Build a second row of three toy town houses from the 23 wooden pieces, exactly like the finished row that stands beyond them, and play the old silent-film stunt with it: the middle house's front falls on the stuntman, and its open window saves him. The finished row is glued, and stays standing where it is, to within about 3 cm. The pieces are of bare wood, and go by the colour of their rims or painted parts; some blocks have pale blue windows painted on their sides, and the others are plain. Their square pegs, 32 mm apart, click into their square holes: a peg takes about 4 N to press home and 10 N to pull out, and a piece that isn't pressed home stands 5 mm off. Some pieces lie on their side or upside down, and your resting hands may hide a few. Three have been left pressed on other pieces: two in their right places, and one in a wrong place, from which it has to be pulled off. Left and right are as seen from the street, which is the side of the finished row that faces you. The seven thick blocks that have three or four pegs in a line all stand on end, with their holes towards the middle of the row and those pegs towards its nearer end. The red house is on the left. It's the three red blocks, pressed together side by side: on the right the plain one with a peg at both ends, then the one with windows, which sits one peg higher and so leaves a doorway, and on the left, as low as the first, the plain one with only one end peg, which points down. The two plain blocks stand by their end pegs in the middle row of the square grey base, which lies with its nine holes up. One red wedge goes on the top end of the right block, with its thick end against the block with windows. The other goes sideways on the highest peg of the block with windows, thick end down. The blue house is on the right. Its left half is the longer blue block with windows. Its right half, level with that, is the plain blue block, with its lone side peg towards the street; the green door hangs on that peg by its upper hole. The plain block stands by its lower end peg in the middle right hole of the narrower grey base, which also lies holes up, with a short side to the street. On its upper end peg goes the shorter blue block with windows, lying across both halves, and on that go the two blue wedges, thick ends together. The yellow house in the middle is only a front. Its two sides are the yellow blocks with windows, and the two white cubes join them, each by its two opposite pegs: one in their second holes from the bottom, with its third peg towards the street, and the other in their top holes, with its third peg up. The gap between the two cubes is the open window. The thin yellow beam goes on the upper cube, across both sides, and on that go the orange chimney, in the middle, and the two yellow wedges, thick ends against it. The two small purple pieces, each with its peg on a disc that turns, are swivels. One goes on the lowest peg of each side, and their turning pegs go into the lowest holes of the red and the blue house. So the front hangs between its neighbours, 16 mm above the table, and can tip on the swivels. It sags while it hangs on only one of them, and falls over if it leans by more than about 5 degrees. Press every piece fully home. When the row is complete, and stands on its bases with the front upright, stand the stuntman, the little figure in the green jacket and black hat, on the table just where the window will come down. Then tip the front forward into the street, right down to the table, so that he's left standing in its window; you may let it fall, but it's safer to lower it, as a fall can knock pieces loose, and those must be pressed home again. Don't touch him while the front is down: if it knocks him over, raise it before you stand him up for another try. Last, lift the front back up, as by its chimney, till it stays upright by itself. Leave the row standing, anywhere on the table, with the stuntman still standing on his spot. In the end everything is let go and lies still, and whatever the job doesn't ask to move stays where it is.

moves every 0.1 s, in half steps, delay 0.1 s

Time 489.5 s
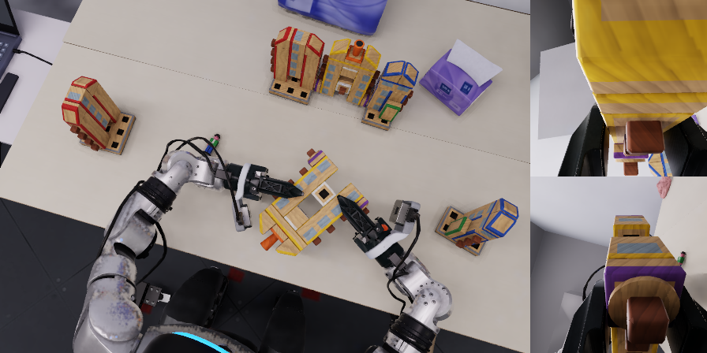C573 R529672295434491575512597523032e544672222 L515674295596494473513597523032e440669278

R497502499497500499515
R500508500
R500506500 L500496500
R502504499
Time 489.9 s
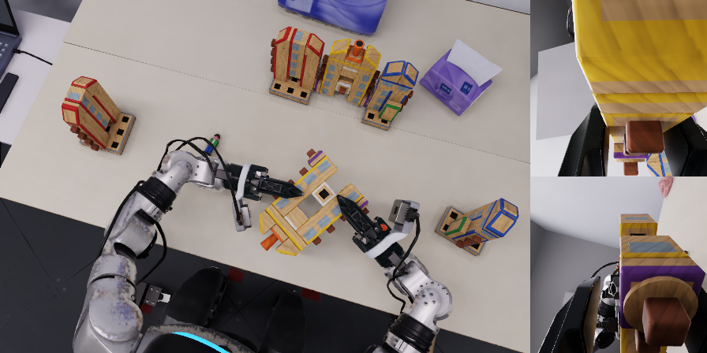C573 R528672295434491574512597523048e544672222 L515675295596495474512597523032e440669278

R502504499
R511506490
R517504480
R531504463
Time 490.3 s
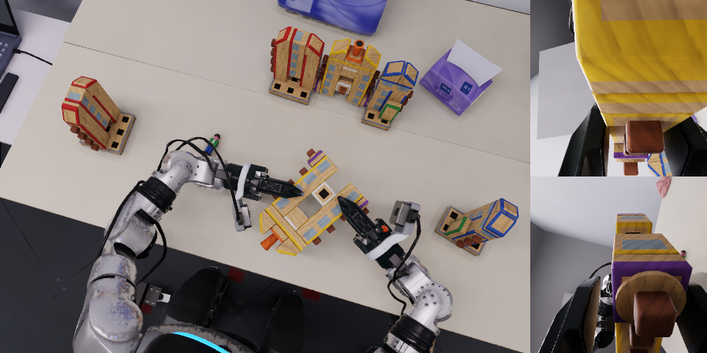C573 R529672294434491575512597522048e545672221 L515675295596494474512597523032e440669278

R541506451
R550506442
R551508440
R533510462
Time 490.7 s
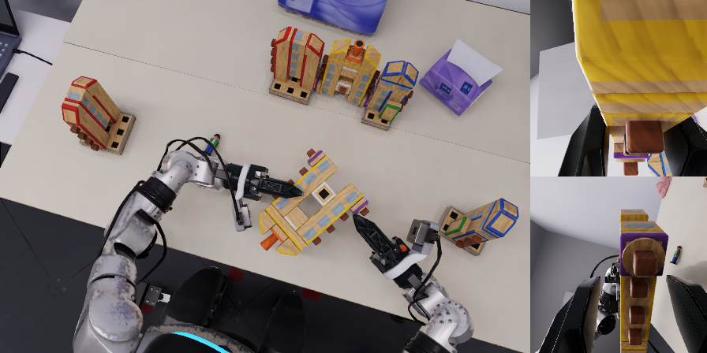C573 R537672285435491575512597523048e548670216 L515675295596494474512597523032e440669278

R529508486497506488500
R534504501494512478500
R550502516490520467523
R554500529490524462523
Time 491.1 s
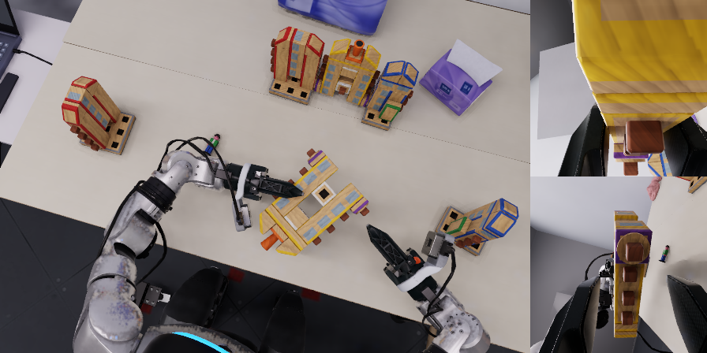C573 R543673282437498577520596519053e550667213 L515675295596494473512597523032e440668278

R557496539490524461512
R560498540490526461500
R564502540490526461500
R565504537490528461500
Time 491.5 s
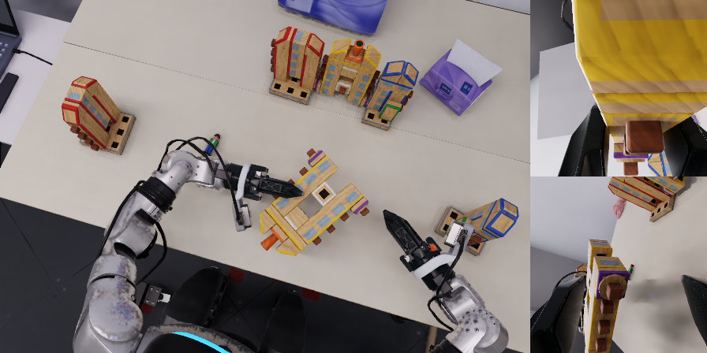C573 R551672289449515584544589511070e552663215 L515675295596494473512597523032e440668278

R569506533487528460500
R570510526487528460500
R573514513486526458500
R573520504488526457500
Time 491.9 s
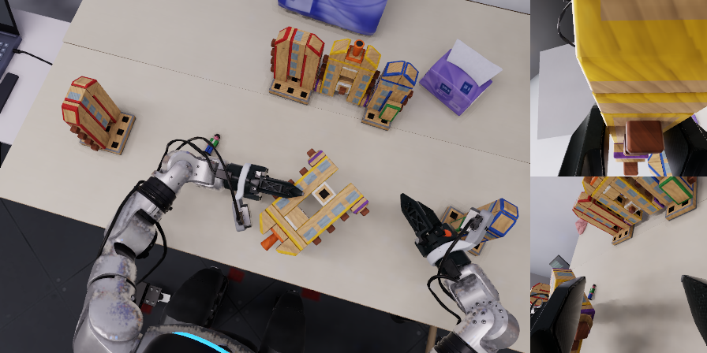C573 R562673294467531589564577497070e553660218 L515675295596494473512597523032e440668278

R570522488488526457500
R565522477491526458500
R560522464491526458500
R557516461492526457500
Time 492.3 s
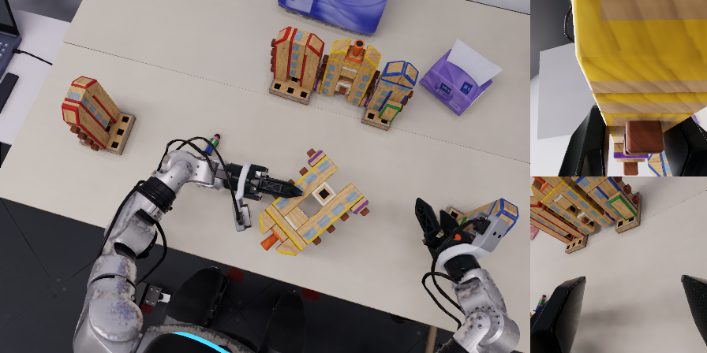C573 R573679292488544589579559481070e554661214 L515675295596494473512597523032e440668278

R554514456491526455500
R551512455493526454500
R550512453493526454500
R548510457494524456500e491510453
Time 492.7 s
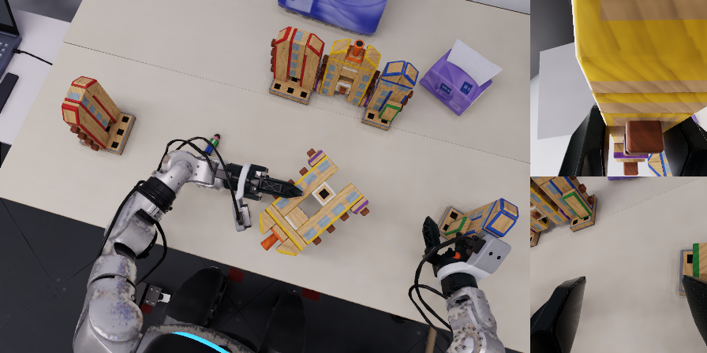C573 R580684283512550586587537467070e552665206 L515675295596494473512597523032e440668278

R535500472498516470500e494504470
R533500477498514472500
R531506478496516473500
R532510473494516474500
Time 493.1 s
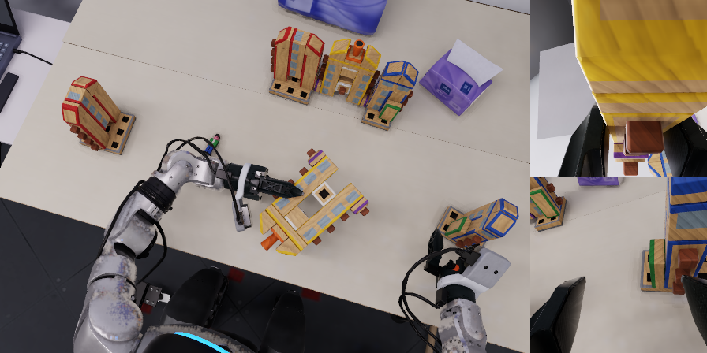C573 R585686278528549583588520458070e550666200 L515675295596494473512597523032e440668278

R527506478496514478500
R524506486497510481500
R522508491497510484500
R523510493497510486500
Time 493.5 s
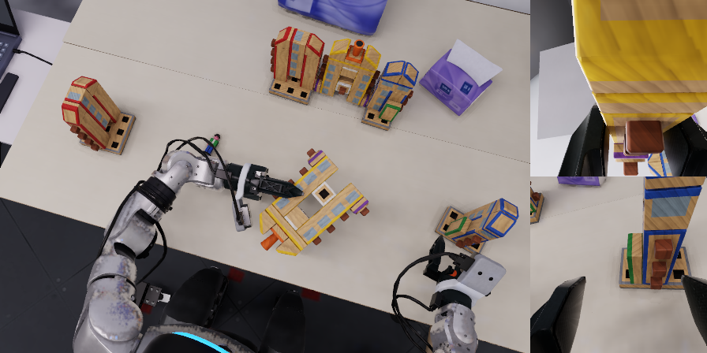C573 R587688275538547580587510453070e549668198 L515675295596494473512597523031e440668278

R523512493496510487500
R525510492496510487500
R522510491496508487500
R517504494497506490500
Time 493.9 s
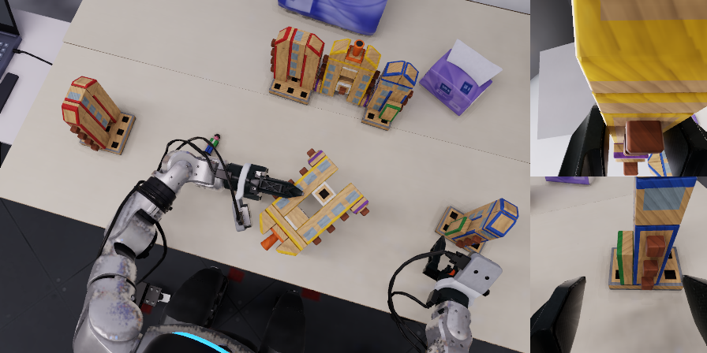C573 R589691275543546578586505449070e548669198 L515675295596494473512597523031e440668278

R514500493498504492500
R513500494497504495500
R513498494
R510498493
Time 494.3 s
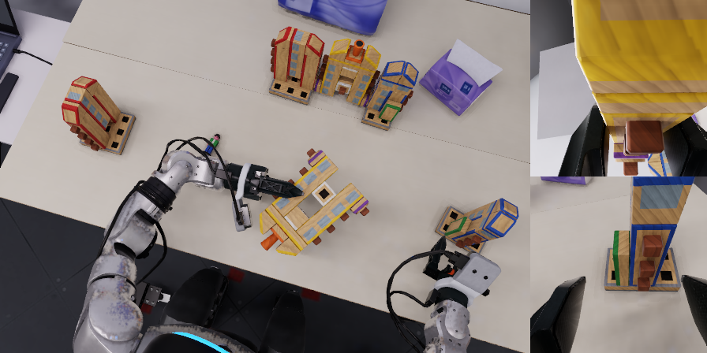C573 R590691275544546577586503449070e548670199 L515675295596494473512597523031e440668278

R510498493
R508498494
R507498496
R504498498
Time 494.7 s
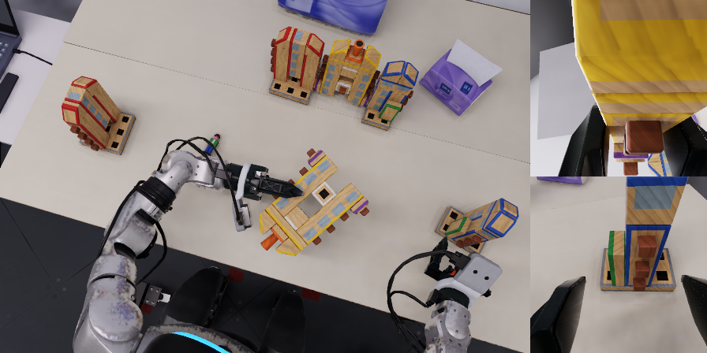C573 R591691275546545576585501448070e548670199 L515675295596494473512597523031e440668278

hold
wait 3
R513518518502500499500 L498496501494496501490
R527536536504502498500 L496492502485494501490
R532552547 L490478503473490500490
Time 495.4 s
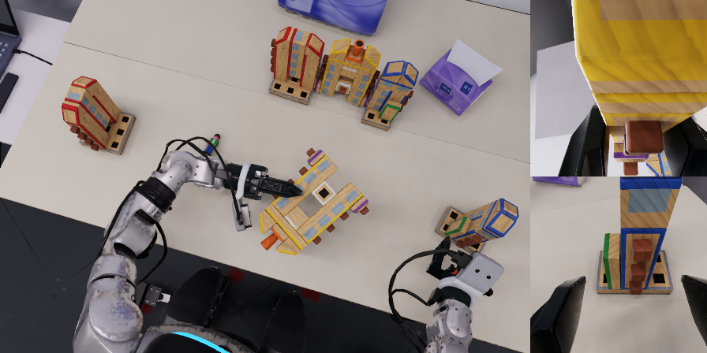C573 R593692276547544576585501447070e548670201 L515675296597495475511597521031e439669277

R530562543 L486468503467490501490
R525554532 L482456504462488501490
R517544525 L478450506461486501490
R507528514497498499460 L477446507458486501490
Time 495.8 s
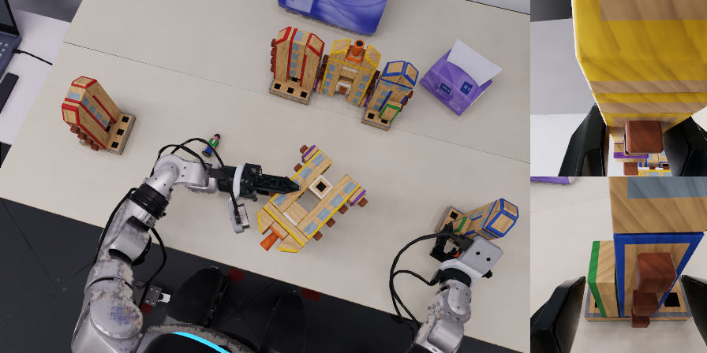C573 R598700284548543576584501446070e548671211 L513671297598494484507600504031e436671275

R499514507499498498460 L478446509458486501490
R495504504500498500460 L478448506456486501490
R495504503500498500460 L480454505456486501490
R495504503500498500460 L483462502457488503490
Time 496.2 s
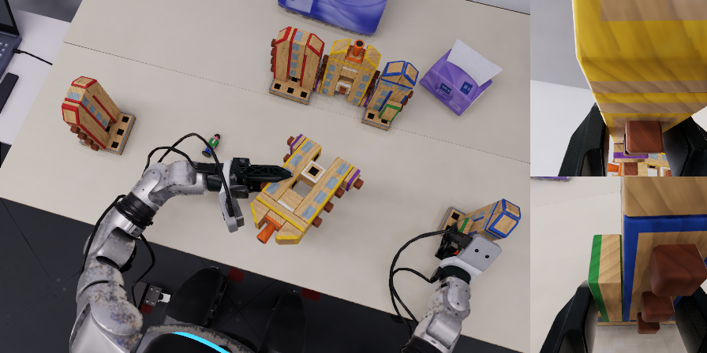C573 R599702285548543576584501446047e547671214 L509663299600494496505598480031e430672271

R495504503500500500460 L487470500462488503490
R495496504 L487488495468492507490
R495488503 L488504488473496509490
R495484503 L488514486478500511490
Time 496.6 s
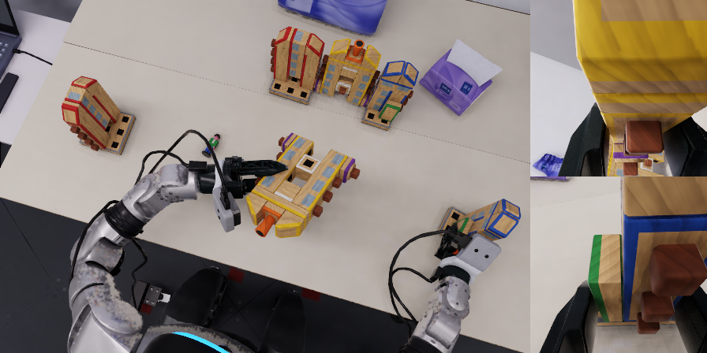C573 R599702285549543576584501446047e547671214 L507659299600497504505592460031e425672269

R497478504 L488514486483500511490
R500476504 L489514487487500509490
R503472505 L489514487488500508490
R503470505 L489514487488502508490
